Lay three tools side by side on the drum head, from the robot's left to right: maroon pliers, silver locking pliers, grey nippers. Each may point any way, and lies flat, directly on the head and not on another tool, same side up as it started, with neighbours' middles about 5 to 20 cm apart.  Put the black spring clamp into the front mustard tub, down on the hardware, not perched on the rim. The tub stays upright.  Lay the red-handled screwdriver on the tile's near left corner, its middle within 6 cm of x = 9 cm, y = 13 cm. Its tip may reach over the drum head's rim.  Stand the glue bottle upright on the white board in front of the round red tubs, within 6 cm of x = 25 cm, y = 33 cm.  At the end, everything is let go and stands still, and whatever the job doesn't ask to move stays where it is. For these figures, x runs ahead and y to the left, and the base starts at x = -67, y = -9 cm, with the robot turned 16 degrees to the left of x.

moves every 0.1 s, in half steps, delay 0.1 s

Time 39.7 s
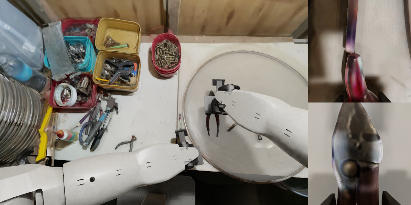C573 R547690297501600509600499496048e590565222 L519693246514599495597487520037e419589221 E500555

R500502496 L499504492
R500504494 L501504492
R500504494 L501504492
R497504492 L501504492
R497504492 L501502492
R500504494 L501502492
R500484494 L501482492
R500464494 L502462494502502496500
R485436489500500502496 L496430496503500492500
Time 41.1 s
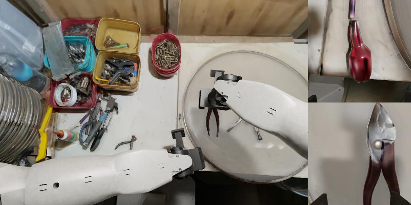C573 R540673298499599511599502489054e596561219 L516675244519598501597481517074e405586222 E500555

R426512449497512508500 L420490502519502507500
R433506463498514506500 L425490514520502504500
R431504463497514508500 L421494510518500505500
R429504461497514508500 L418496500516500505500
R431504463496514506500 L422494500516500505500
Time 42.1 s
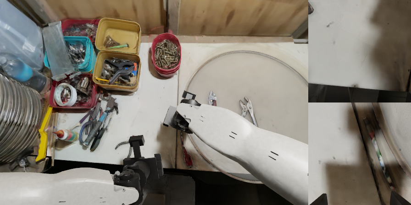C573 R506676279490599508593512465054e586573212 L480669245511594531598485510077e374575219 E500555

R431504461497514508500 L421498486515502507500e444482450
R431504457496514506500 L420492504516500505500e441482442
R429506457496514506500 L417496494516500505500
R429504459497514508500 L418502480515502507500
R429504459497514508500 L421498490517502507500
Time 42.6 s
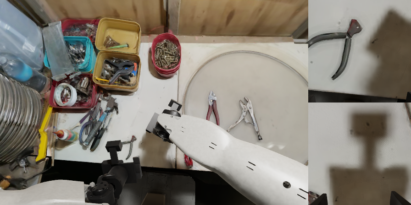C573 R492676273486599509588516455054e580578210 L464668245508590544599487508077e362571210 E500555

R431504457497514508500 L424492500516500505500e450474446
R433504459494514506500 L426492502516500505500e453476439
R429502457494514506500 L417496490516502505500e451472440
R427502459497514508500 L412502475515502507500
R431502461497514508500 L417500486515500507500
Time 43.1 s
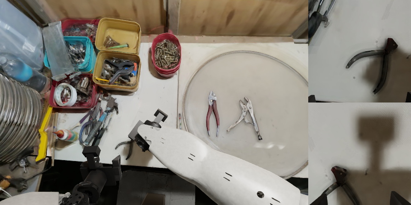C573 R474676265481598509580521443054e571584206 L445666245505581558599491505077e351565199 E500555

R435512459496514506500 L424492502516500505500
R435518461496514506500 L424490506518502505500e463466463
R437520465496512506500 L426494502516502505500e467470458
R462530479496508500500e452520478 L419500488515502507500
R488538495496502494500e457514487 L415502486515502507500
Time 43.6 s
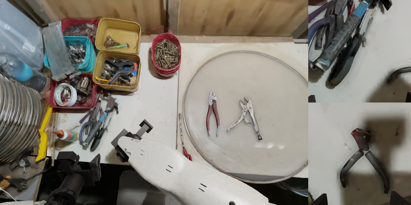C573 R459678258477597510572524435054e561589201 L427663247502572570600493503077e342557192 E500555

R500542500495500490500 L422496498517502507500
R500528494496500494500 L422494502517500507500e475470468
R500510496 L422492502516502505500e477472466
R498502496 L423496492514502505500
R500502494 L423506492511500507500
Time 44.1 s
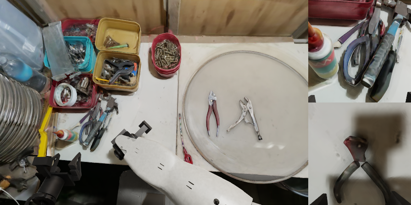C573 R459684259481598508571519432054e555591200 L410661249501560580600496502077e337550186 E500555

R500502494 L436508509513500507500
R500502494 L451506516512502505500
R500502494 L463504513510502503500e498498476
R500502494 L476502506e498500472
L486512499
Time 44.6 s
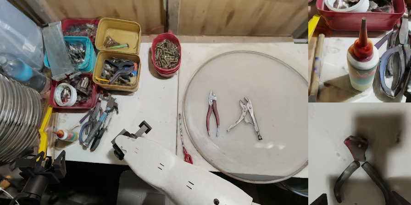C573 R459684259481598508571519433054e555591200 L396661252498552585600501502077e335547183 E500555

L491522493
L494518504
L499512510
L499510514e505510488
L497510514e507510485
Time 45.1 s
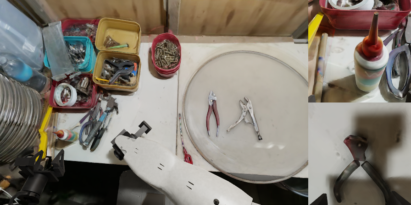C573 R459684259481598508571519433054e555591200 L394664253498552585600501502077e335548181 E500555

L496514504
L501516488
L502508494
L502504496
L502504496
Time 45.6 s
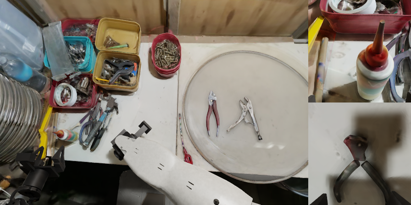C573 R459684259481598508571519433054e555591200 L393665255498552585600501502077e336550180 E500555

L502504496
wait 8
R500506506497498492500 L507510508500504500500
R503512510495496486500 L515520515500506500500
R499516518494494480500 L518526525500506500500
R498516526494494478500 L521524535
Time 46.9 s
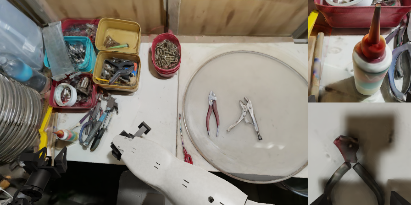C573 R460687257487599504574513434054e552590203 L395669255500553585600501499077e337552180 E500555

R501514534494496480500 L513520535
R505512544496498480500e467460599 L506516530
R507514542501500488500e470480552 L502514528e514518497
R501510540504500496500 L498514532e514518497
R499518512 L500514528
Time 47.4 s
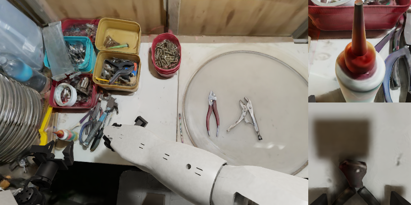C573 R460690263500600501577501436054e546585219 L397673263502553585600501498077e341557182 E500555

R505528488e481518467 L501520518
R503522492e483522461 L502514522
R499520488 L500510526
R497514482498500500460 L501502520502500500460
R498504498500500500460 L499500512502500500460
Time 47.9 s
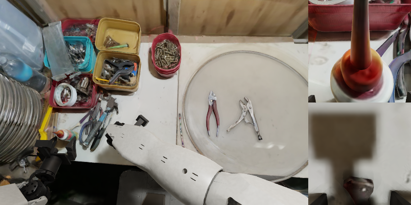C573 R460695264500600501577501436047e542587215 L397677266502553585600501497070e344560182 E500555

R502504500500500498460 L499496508500500500460
R502504498500500500480 L498496506500500500460
R502502498500500500480 L498496506500500500460
R504502498498500500480 L498498506500500500460
R502502498 L498498506500500500460
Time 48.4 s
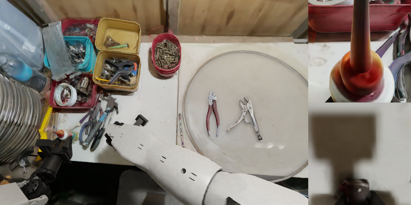C573 R460695264500600501577501436021e542587215 L397678266502553585600501497042e345561182 E500555

L498498506
L498498506
R500488498500500502490 L498480506
R500472498502500506490 L498460504
R504448500505500510490 L500430504
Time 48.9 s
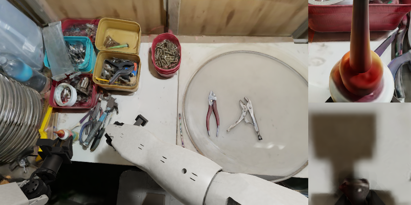C573 R460693263499600501577502437021e543587215 L399677266502554584600500497042e344560182 E500555

R504434502505502512490 L490410505
R509440507505502510490 L488418507
R509450513507500508490 L490436505
R507474510 L492468503e487482489
R502490504 L498486500e497496488
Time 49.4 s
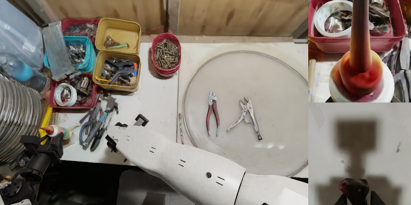C573 R460682262491599504577510437021e554585216 L397660268502554584600501497042e336550183 E500555

L504498496
L508500493
L506496500
L504494502
L502496502
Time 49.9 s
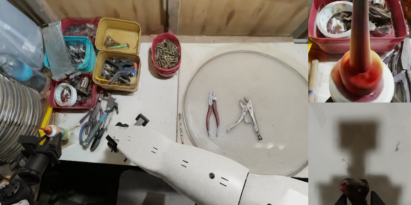C573 R460681262490599504577510437021e556585216 L397660267502554584600501497042e336549182 E500555

hold
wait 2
R516498503 L517498507
R533498506500496498490 L533500510502504500490
R559500512500492498490 L559500516500506498490
R578500518500490498490 L574498523500508498490
